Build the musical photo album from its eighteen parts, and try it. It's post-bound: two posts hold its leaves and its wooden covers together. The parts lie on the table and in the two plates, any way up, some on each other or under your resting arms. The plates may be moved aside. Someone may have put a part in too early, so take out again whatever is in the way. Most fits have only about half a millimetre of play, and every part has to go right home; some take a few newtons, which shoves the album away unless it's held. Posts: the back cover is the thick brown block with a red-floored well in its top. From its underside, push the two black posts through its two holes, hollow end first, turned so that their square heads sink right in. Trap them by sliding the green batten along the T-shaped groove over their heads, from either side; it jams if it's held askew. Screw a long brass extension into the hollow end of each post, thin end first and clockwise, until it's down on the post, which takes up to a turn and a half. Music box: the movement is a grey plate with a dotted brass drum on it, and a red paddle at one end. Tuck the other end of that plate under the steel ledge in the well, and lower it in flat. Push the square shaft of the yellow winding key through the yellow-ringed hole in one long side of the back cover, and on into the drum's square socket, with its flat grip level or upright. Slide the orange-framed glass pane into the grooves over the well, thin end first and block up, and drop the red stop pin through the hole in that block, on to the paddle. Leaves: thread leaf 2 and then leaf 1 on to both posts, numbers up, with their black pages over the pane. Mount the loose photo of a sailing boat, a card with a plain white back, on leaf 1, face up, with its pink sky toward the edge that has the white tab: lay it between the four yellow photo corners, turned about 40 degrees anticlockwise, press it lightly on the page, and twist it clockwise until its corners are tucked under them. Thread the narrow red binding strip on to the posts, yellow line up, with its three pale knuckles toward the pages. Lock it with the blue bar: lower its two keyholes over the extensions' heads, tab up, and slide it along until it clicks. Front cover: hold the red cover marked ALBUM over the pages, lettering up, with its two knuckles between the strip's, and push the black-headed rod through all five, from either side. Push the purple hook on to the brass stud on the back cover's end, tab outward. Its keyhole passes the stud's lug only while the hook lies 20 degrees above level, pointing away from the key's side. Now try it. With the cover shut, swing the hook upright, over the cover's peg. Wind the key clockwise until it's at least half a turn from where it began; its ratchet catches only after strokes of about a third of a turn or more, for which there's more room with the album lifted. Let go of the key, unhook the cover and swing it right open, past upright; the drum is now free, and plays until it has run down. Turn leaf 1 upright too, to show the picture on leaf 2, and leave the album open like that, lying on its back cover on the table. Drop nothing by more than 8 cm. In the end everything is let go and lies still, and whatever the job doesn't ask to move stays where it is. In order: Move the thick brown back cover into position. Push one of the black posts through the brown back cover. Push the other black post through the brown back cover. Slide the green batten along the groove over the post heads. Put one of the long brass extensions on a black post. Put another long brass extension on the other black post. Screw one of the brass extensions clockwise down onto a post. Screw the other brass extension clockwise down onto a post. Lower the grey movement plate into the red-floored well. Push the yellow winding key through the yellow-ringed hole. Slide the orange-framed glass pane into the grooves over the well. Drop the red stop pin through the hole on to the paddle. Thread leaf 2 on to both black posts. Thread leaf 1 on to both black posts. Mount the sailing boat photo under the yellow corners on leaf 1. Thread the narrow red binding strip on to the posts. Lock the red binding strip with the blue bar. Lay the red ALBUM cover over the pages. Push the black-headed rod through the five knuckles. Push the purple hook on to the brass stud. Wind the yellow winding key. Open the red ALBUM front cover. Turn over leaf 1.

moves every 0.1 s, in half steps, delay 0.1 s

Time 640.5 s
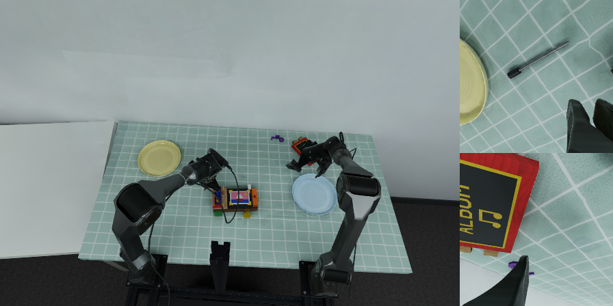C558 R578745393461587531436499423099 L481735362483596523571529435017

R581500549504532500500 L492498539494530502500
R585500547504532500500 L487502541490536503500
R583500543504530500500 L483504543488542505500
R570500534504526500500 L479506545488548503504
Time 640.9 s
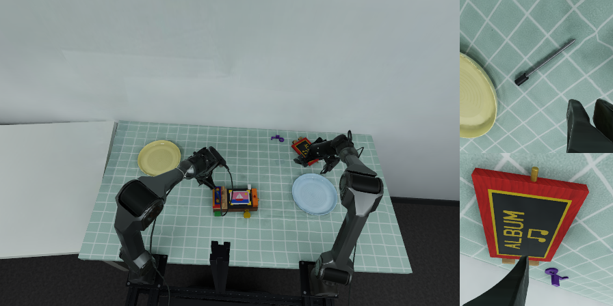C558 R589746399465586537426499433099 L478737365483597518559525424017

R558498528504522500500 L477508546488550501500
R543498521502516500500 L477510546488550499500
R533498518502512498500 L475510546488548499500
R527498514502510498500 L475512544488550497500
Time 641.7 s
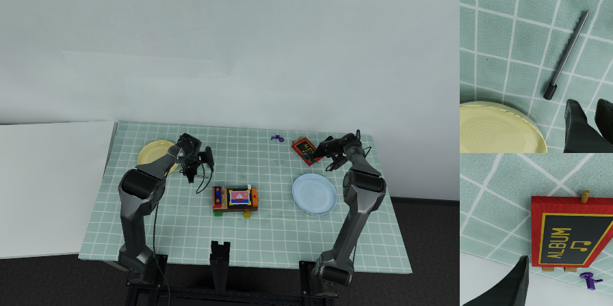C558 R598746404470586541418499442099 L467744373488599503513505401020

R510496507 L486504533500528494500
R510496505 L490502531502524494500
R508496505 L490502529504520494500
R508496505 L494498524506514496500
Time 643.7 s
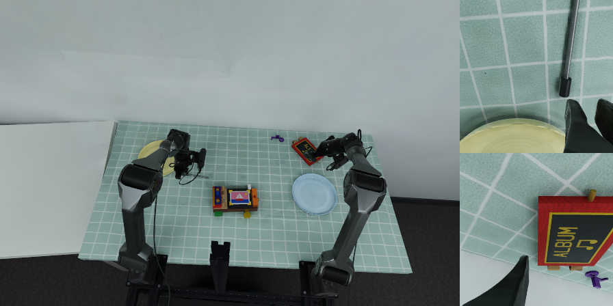C558 R600746404471586542417499444099 L461748376493600497486496401020

L501492520510502499500
L501494520510502499500
L501494520510502499500
L501492522510500499500
L501492520510500499500
L501492522510502499500
L501492522510502499500
L501492522510502499500
L501492522510502499500
L501492522510500499500
L501492522510500499500
L501492522510502499500
L503492522510502499500
L503492520510502499500
L501492520510500499500
L501492520508500500500
L501492520508502500500
L501492520508502500500
L501494520510502499500
L501494520510500499500
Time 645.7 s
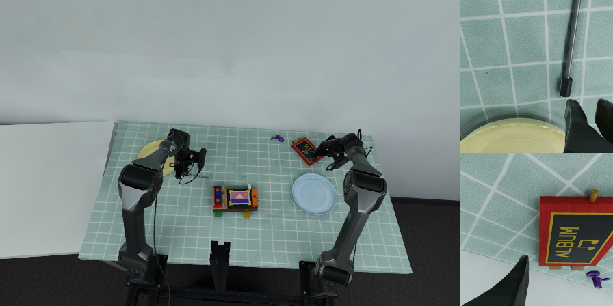C558 R600746404471586542417499444099 L461747376493600497486496401020

L501494520508500500500
L501494518508502500500
L501494518508502500500
L503494520510502499500
L501494520508500500500
L501494518508500500500
L501494518508502500500
L501494520510502499500
L501494520510502499500
L501494518508500500500
L501494516508500500500
L501494518508502500500
L501494518508502500500
L501494518508502500500
L501494518508500500500
L503494518508500500500
L503494518508502500500
L501494520510502499500
L501494520508502500500
L501494518508500500500
L501494518508500500500
L501494520508500500500
L501494520508502500500
L501494518508502500500
L503494518508502500500
L501496518508500500500
L501494518508500500500
L501494518508500500500
L501494518508502500500
L501496518508502500500
L501494518508500500500
L503494518508500500500
L503494518508500500500
L501494518508502500500
L501496518508500500500
L501494518508500500500
L501494518508500500500
L501496518508500500500
L501496518508502500500
L501494518508502500500
L501494518508502500500
L501496518508500500500
R494514506 L503504518508502500500
R489524511 L503512518508502500500
R487526513 L501516518508502500500
R487524513 L501518514508502500500
R485518515 L499516512506502500500
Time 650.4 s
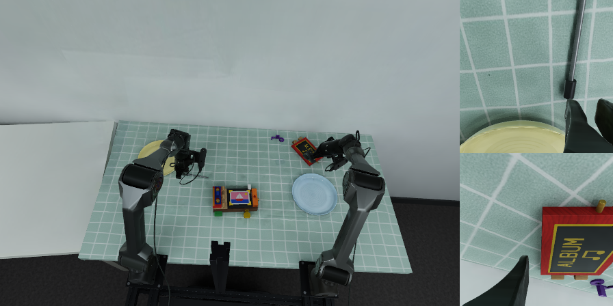C558 R600750405472586542417499445099 L462749377493600498486497401020

R485514515 L499514512506502500500
R487508511 L499510512506502500500
R487508511 L501508510506502500500
R487508513 L501508510
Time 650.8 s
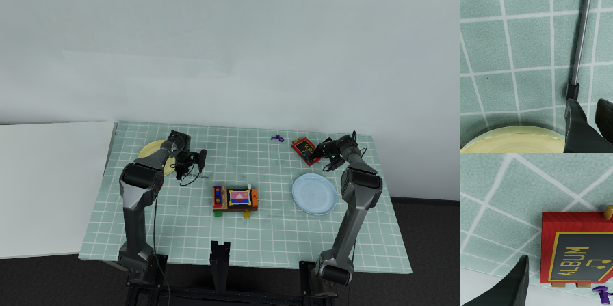C558 R599753406472587541417499445099 L462751377494600498486498401020

R487506511 L501508510
R487504509 L499506510
R489504509 L499506510
R489502509 L501506510
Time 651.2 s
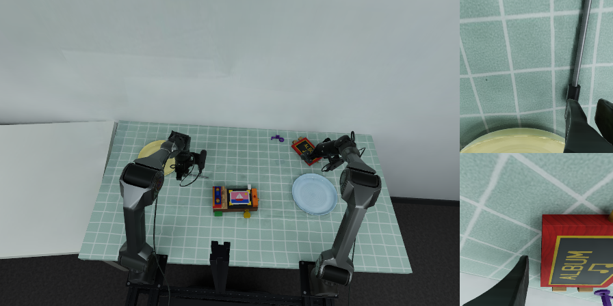C558 R599754407472587542417500445099 L462751377494600499486498401020

R489502509 L501504510
R488500507 L501504510
R490498507 L499502510
R490498507 L499502510
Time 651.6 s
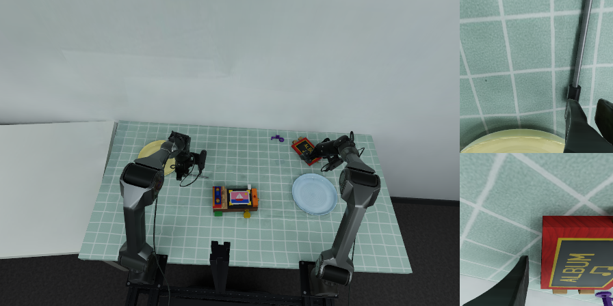C558 R599755408472587542417500445099 L462752377494600499486498401020

R490498505 L501502510
R490498505 L501502510
R490498505 L501502510
R490498505 L499502510
R490498505 L499502510
R490498505 L499500510
R492498502 L500500508
R494498502 L500500508
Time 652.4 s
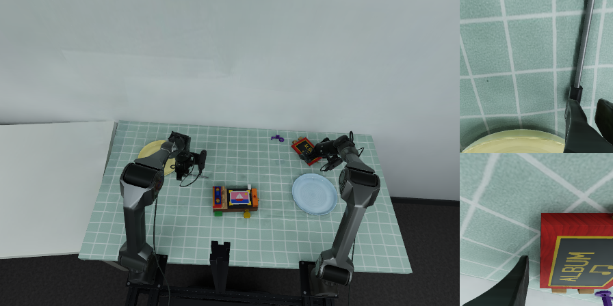C558 R598755408472586542417499445099 L462752377494600499486498401020

R496498502 L499500508
L499500508
L499500508
L500500508
L500500508
L498500506
L498500506
L498500506
L498500506
L498500506
L500500504
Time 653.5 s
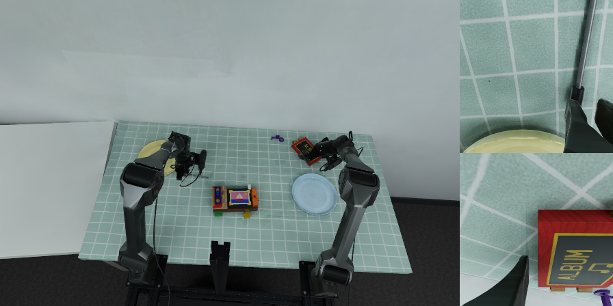C558 R597755408471586542417499444099 L462752378494600500486499401020

hold
L498508504
L498514504
L498516504
L498516502
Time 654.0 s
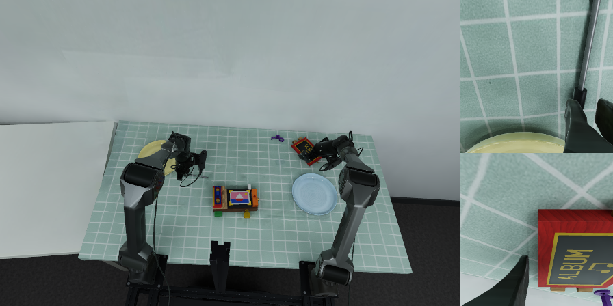C558 R597755408471586542417499445099 L462753378494600500486499401020

L498516502
L498514502
L498512502
L498510502
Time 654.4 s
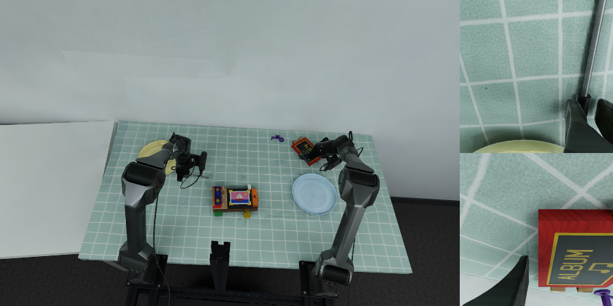C558 R597755408471586542417499445099 L462755378494600500486499401020

L498508502
L498506502
L498502502
hold
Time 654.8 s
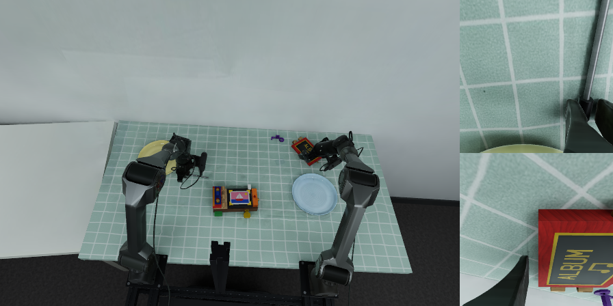C558 R597755408471586542417499445099 L462757378494600500486499401020

hold
hold
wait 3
R500500500500500500475 L498500502500502500480
R502500500500500500475 L498500500500502500480
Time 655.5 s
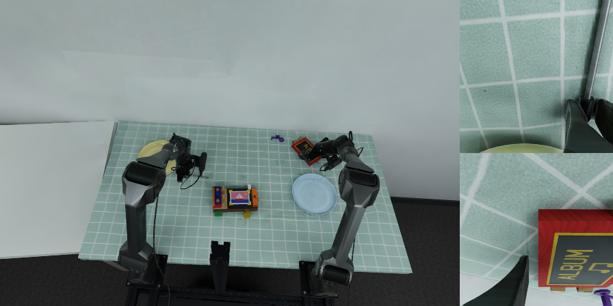C558 R597755408471586542417499445093 L462757378494600501485500401015

R500500500500500500487 L498500500500502500491
R500500500500500500489 L498500500500500500491
R500500500500500500488 L500500500500500500491
R500500500500500500488
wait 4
L500476498
L500454498
L520432495504492496491
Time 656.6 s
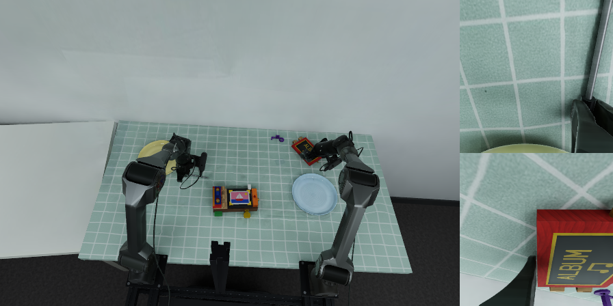C558 R597755408471586542417499444086 L462756378494600501485500401010

L540418492505484490491
L536436496507486492491
L555446487507480486491
L569450480507474482491
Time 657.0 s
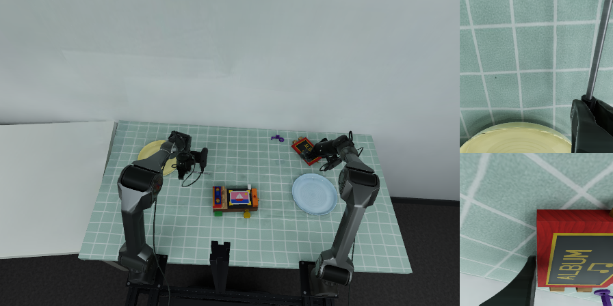C558 R597755408471586542417499444086 L465746377496600504491503400010

L574452473507472480491
L578454465505470478491
L580454461504468476491
L572458463504470476491
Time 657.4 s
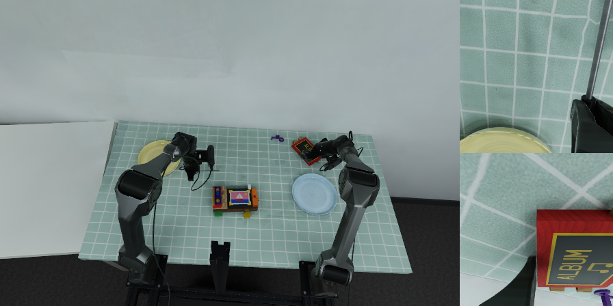C558 R597755408471586542417499444086 L474741373503600506504506400010

R500480498 L574458461502468474491
R502462498 L575460457500468474491
R502454498 L568464460501470476491
R484442495500494500490 L567464454498470474491
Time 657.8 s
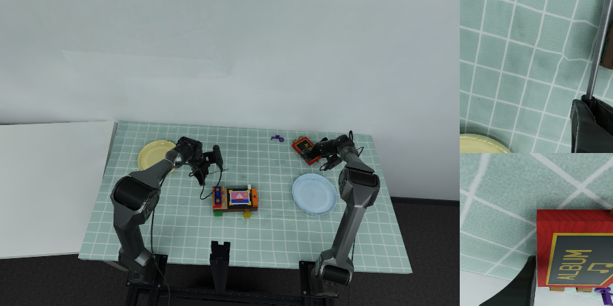C558 R597753409471586543416499445086 L484736367512599508521505402010

R465436490500488500490 L569464448496466472491
R465446488498488500490 L559468456497470476491
R447456483500484498490 L555472456495472476491
R433464478500480498490 L551474455493472478491
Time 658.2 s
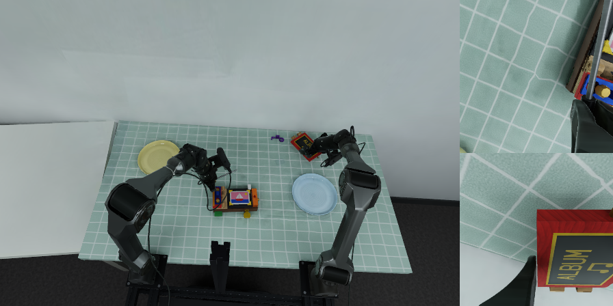C558 R593745408470585542419500441086 L493732359521597509537501407010

R422470473500476498490 L551474451491472477491
R416476465498474498490 L551476447491470477491
R417478459498472498490 L549478447489470477490
R419478459498472498490 L547480447489470477490
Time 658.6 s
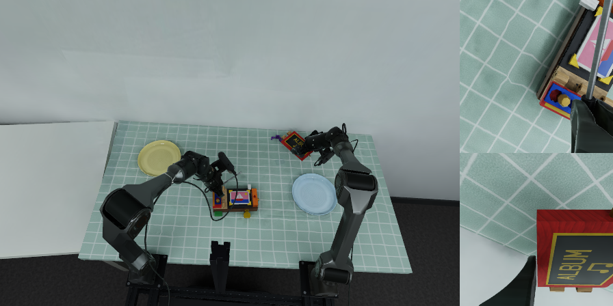C558 R581741406466585539426501433086 L499730351528596508550492413010

R421480457498472498490 L543482447487470479490
R421480453498472500490 L541484447485468479490
R423482451498472500490 L537484448485470479490
R423484447498472500490 L533486448485470481490
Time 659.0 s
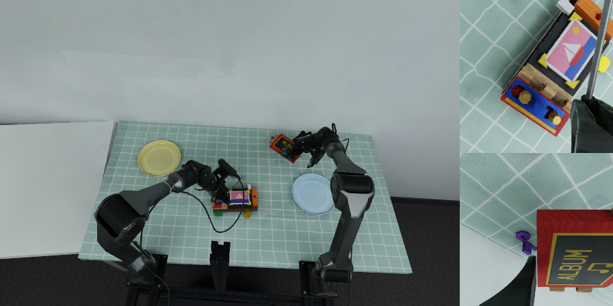C558 R568738400461585534437502422086 L504730342535593506562482423010

R422484445498472500490 L531488446483470481490
R424484443498474500490 L529490448483470483490
R426484438498474500490 L525492448483470483490
R428486434496472500490 L523494448481470483490
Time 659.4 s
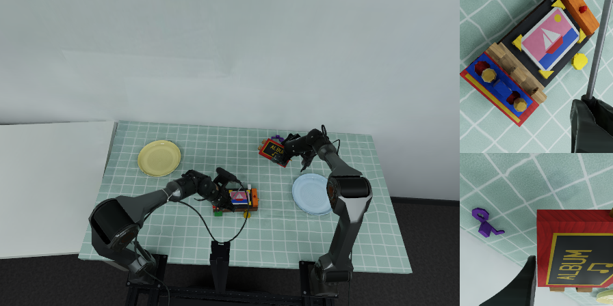C558 R556736393457586528449503414086 L507730334540592503571471436010

R432488436496472500490 L521496451481470485490
R434490432496472500490 L519498451481470485490
R435492428496472500490 L515500451481470487490
R437492426496472500490 L513500453481470487490
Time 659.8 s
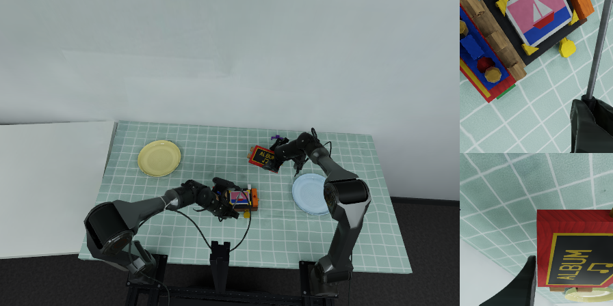C558 R545734384454586521462503407086 L509732325544590501578462451010

R441494422496472500490 L509504453479470489490
R443496419496472500490 L505506454479468489490
R447498419496474500490 L503506456479470491490
R451498417496472500490 L501508458481470491490
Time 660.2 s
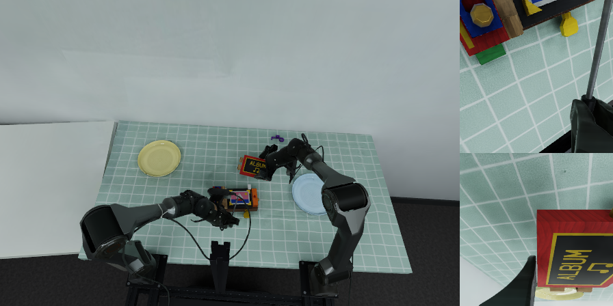C558 R535734373451586514477502403086 L509735317546589498584456468010

R453500415496472500490 L499510458482468493490
R457500417496472500490 L498510460482470493490
R463502420494476500490 L496510466484472495490
R472502430494478498490 L496506472486476495490
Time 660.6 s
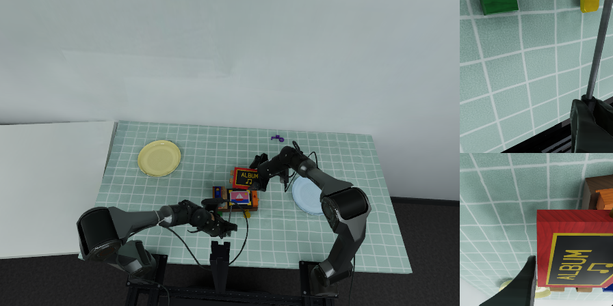C558 R528734361450586505491501400086 L507738310547588497587453486010

R478500439496482498490 L499504478490480495490
R487500455496486500490 L501500486492486495490
R492504462496490500490 L503502492494488494490
R494508466496492500490 L504504494496490494490
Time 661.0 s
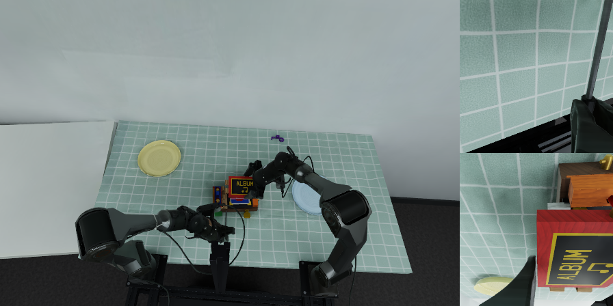C558 R524735353450587500500500400086 L505741307547588496588453498010

R494510468496492498490 L502508494496492496490
R496506474498494500490 L504504496498494496490
R497508484 L506506500
R499510488 L506510502
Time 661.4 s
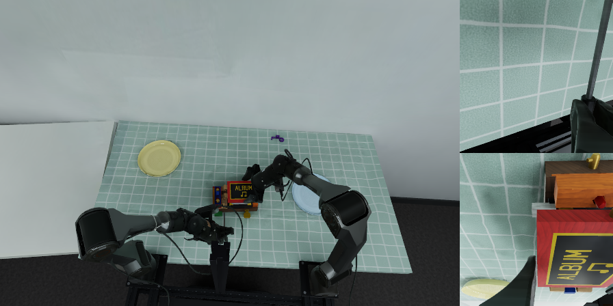C558 R523736349450587497504498400086 L504742306548587496587452503010

R500510492 L506510502
R500512494 L504510504
R501512492 L504508506
R501514492 L504506506
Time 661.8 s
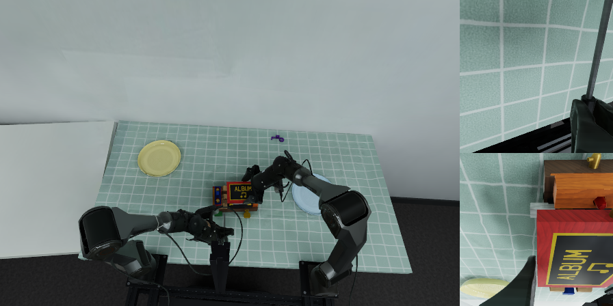C558 R522737349450586498504500400086 L505744306549587496587451502010

R501516492 L504504506
R501514492 L504502504
R501512492 L502502504
R501510492 L502500504
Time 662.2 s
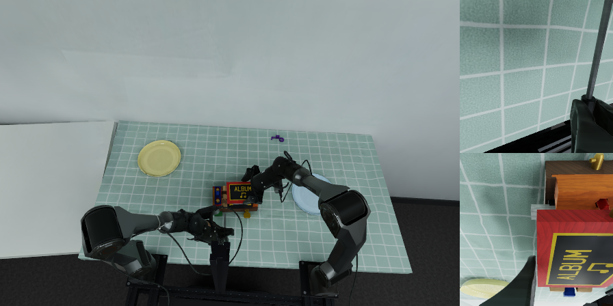C558 R522737349450586498504500400086 L505745306549587496587451502010

R501508490 L502500504
R503508490 L504498504
R503508492 L504500504
R503508492 L504500504
R503508492 L504498504
R503508492 L504498504
R501508492 L504498504
R502506494 L504498504
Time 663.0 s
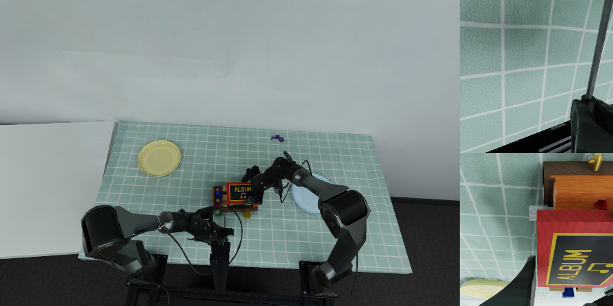C558 R522738349450586497504499400086 L505745306549587496587451502010

R502504496 L504498504
R502504496 L504498504
R502504496 L502498504
R500504496 L502498502
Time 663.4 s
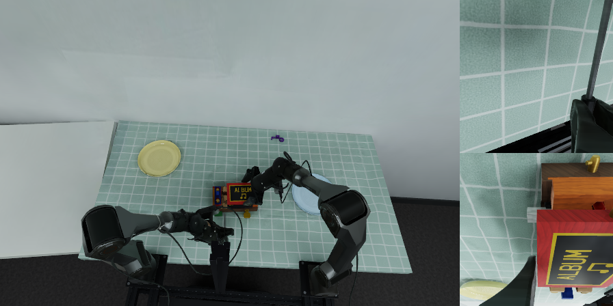C558 R523738349450586497504499400086 L505745306549587496587451502010

hold
hold
hold
hold
hold
hold
R502502500
R504500500
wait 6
R498500500
R494502500
R492504499
R494504498500500502490
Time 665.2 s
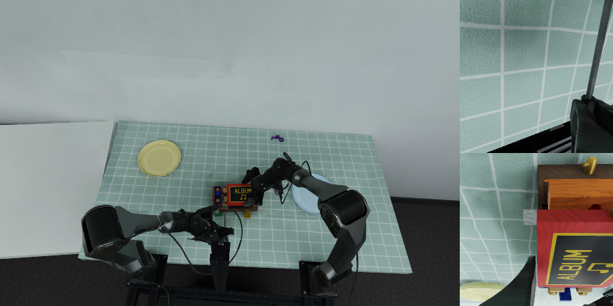C558 R522739348450587496504498400086 L505745307549587496587451503010

R494506498
R494506498
R496506500
R498504498
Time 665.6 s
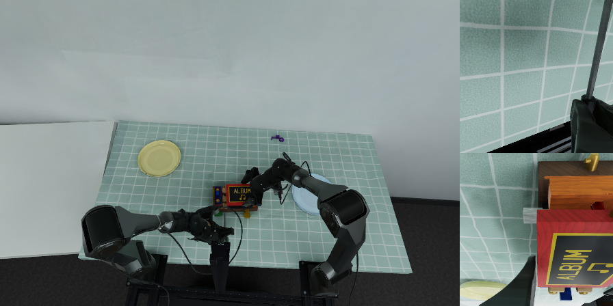C558 R522739348449586497504499400086 L505745307549587496587451503010

R498504498
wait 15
R500502500
R500506500
R500508502
R500510502
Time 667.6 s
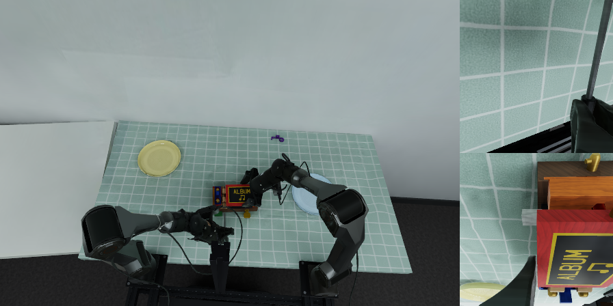C558 R521740348449586496505499400086 L505745307549587496587451503010

R502512500
R502514500
R502518498
R502520498500500500490
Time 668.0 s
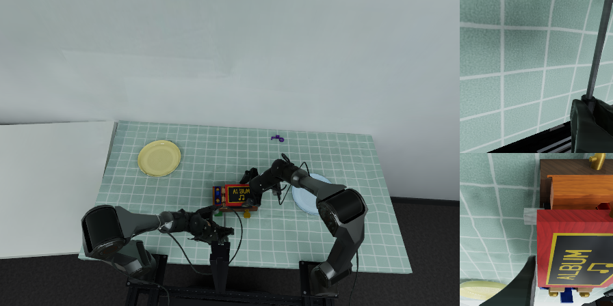C558 R521740348448586497505499400086 L505745307549587496587451503010

R504520498
R504522498
R506520496
R508520496
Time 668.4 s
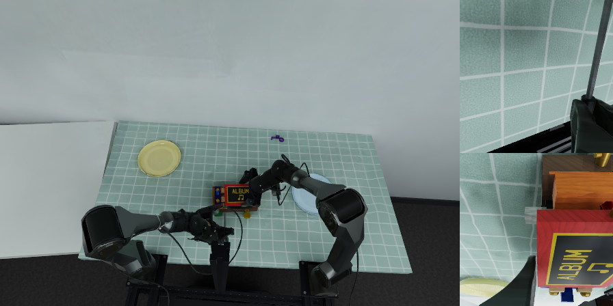C558 R520741348447585498505501400086 L505745307549587496587451503010

R508520496496500494490
R508520496496500494490
R508520496496500494490
R506518496
R506518496
R508518496
R508518498
R506518496
R506518496
R508518496
R508518496
R508510496
R512502495498500494490
R512498495494500494490
R514494497492500495490
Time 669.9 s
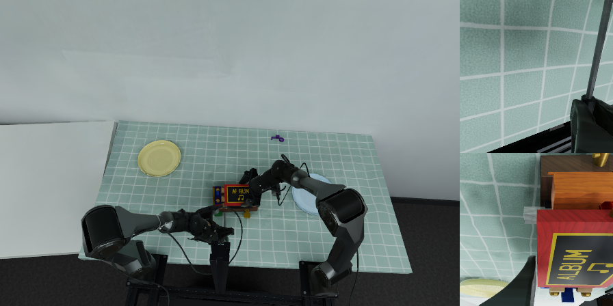C558 R520741348447585498504500400086 L505745307549587496587451503010

R514494497490498495490
R512494495488498497490
R510496497488498497490
R508496498490500497490
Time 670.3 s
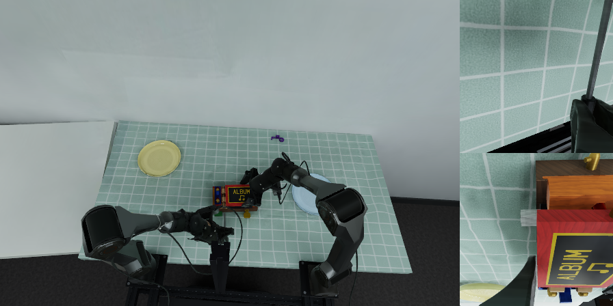C558 R521740347449586494505495400086 L505745307549587496587451503010

R506496500492500499490
R506496500494500498490
R506496500
R506496500
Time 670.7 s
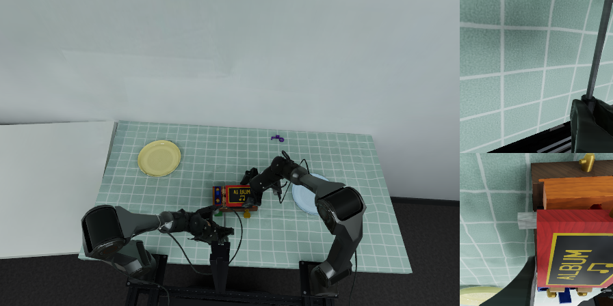C558 R521740347449586491504492400086 L505745307549587497587451503010

R506496502
R506496502
R504496502
R504496502
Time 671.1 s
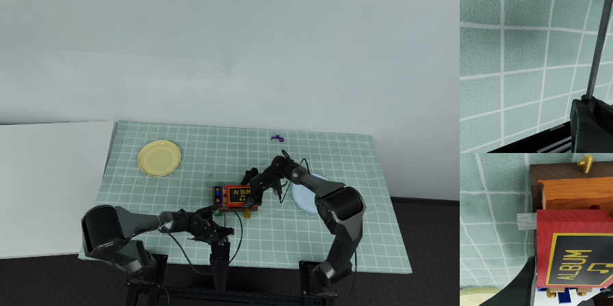C558 R522740347449586490505491400086 L505745307549587497587451503010

R504498502
R504498502
R502498502
R502496500
R502496502
R502496502
R502496502
R502498500
R502496500
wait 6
